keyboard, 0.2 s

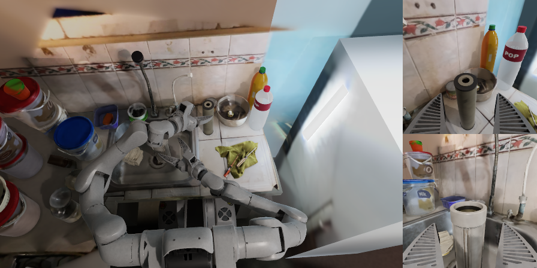R -189 1112 600, -70 18 70, 71 0 71, 119. L -21 962 711, 50 53 68, 80 0 -59, 99. Camera 1230, -2 85 52, 100 2 0

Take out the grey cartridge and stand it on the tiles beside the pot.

L> f2 s1 z2
